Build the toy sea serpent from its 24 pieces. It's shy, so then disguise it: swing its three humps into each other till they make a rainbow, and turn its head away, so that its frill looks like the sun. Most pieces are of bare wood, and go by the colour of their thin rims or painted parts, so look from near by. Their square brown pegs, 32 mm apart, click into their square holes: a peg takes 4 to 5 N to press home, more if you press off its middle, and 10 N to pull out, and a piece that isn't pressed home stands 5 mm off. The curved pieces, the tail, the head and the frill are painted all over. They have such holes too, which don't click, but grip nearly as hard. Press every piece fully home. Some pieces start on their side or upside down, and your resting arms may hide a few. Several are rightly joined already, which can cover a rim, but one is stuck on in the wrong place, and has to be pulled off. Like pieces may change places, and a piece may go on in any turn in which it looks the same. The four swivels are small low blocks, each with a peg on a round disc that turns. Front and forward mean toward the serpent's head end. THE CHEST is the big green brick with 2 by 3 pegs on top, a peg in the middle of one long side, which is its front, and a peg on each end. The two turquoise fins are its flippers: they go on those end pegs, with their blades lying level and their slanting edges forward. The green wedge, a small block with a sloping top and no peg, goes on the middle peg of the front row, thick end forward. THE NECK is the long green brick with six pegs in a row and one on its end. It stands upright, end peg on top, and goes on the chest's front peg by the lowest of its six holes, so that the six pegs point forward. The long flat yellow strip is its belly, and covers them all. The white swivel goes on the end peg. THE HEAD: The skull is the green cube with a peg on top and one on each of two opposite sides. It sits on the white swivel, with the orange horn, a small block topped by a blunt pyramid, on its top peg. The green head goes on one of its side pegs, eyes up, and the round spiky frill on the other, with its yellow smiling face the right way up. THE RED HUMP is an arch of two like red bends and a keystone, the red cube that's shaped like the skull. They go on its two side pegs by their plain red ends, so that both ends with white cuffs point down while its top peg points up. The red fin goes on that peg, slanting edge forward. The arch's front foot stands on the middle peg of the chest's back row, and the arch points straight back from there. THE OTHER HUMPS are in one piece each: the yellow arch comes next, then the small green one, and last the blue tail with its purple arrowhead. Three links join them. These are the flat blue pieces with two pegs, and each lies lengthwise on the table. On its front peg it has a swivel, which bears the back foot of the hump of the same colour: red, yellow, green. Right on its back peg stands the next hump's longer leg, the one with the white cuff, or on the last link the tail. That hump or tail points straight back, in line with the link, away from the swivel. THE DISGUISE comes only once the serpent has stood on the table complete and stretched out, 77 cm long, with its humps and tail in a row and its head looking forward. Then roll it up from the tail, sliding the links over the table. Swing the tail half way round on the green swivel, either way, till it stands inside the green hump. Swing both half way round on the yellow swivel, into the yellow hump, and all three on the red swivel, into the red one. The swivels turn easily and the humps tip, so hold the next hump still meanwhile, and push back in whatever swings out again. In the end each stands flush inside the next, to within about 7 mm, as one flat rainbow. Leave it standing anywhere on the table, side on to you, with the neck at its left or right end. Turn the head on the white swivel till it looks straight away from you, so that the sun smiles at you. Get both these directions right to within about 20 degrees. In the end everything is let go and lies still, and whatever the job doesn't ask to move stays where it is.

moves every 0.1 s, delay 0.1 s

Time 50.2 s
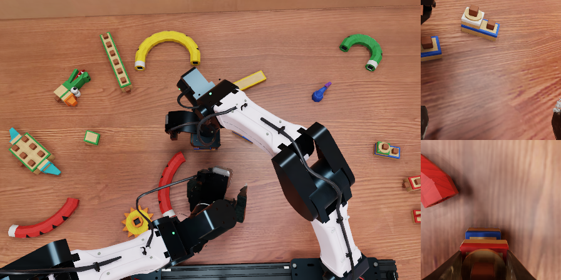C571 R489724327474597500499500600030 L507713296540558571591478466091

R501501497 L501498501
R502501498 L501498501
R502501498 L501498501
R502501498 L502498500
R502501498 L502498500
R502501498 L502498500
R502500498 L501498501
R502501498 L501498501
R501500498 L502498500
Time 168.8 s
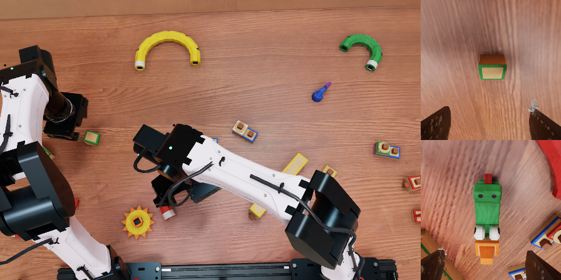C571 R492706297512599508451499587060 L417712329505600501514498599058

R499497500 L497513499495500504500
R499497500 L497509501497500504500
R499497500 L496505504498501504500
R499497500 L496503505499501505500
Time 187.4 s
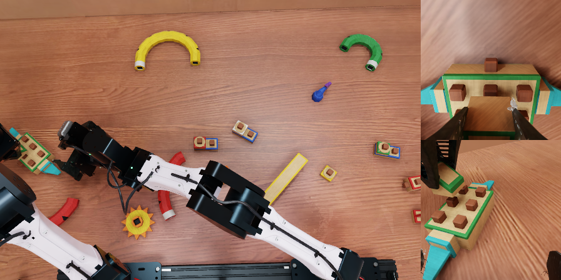C571 R405717322411533531536509593091 L375716316502600499424502565031

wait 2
L499502499
L498505498500499501490
L498505498
L499505498
L499505499
L499504499
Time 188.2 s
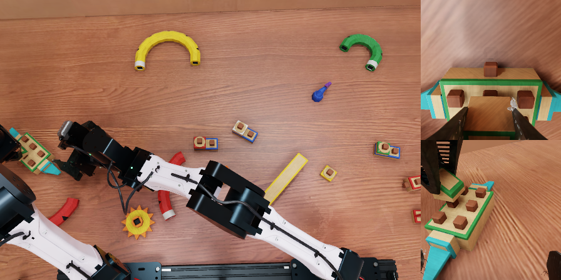C571 R405717322411533531536509593091 L375718316502600500424502565031

L499502499
hold
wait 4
L499502499
L499502499
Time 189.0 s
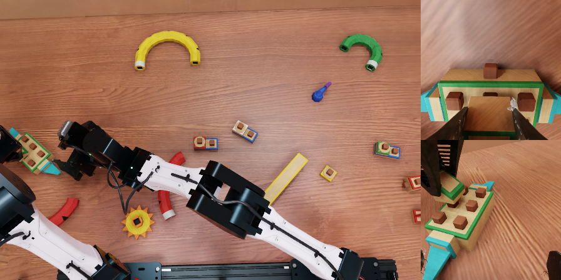C571 R405717322411533531536509593091 L375719316502600500424501565031

L500502499
L500502499
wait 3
L500502499
hold
hold
L499502500
L498502501501500501490
L499503501
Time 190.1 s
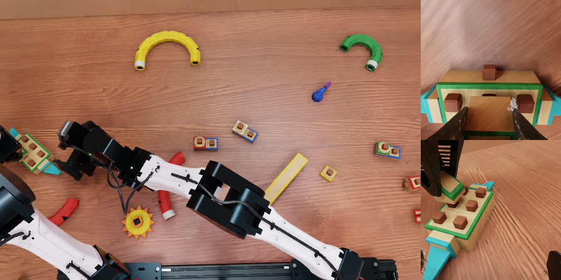C571 R405717322411533531536509593091 L374719316501600500424501565031

L502504498500500499490
L504503496
L504504496499500498490
L505505495498500498490
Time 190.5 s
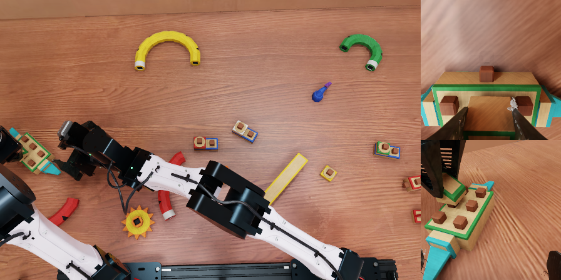C571 R405717322411533531536509593091 L374720316500600501424500565031

L506506494498500497490
L506505494498500497490
L506505494498500497490
L506505494498500497490
L506505494498500497490
L506505494498500497490
L505505495
L504505497
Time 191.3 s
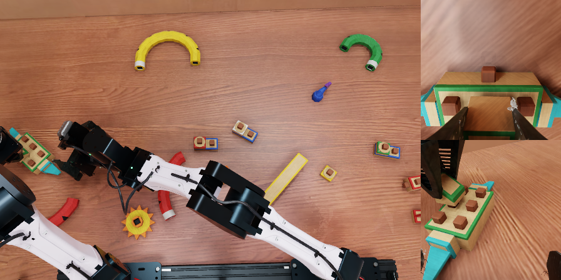C571 R405717322411533531536509593091 L375720316501600501424500565031

L503505498
hold
hold
hold
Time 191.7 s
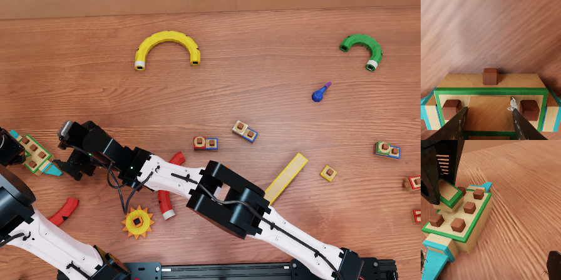C571 R405717322411533531536509593091 L376721315502600499423502564031

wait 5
L499499501
L499499502
L500503500
L501506499
L503510497499500499490
L505515495497500498490
L506519493496500497490
L507523491495500496490
L507522491495500496490
L507521491495501496490
L507520492495501497490
L507520492495501497490
L507520491495501497490
L505512495498501498490
L502503498500501500490
L502504498
L502504498
L502504498
L502504498
L502504498
L502504498
L502504498
L502504498
L502504498
L502504498
L502504498
L502504498
L502504498
L502504498
L501504499500500501490
L502508497499500500490
L503512496498500499490
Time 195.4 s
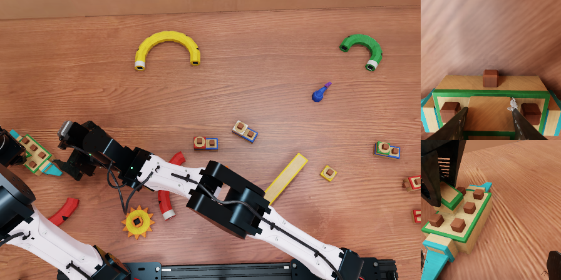C571 R405717322411533531536509593091 L376722315502600499423502564031

L505516494497500498490
L506519493496500497490
L507522491495500496490
L509525490494501496490
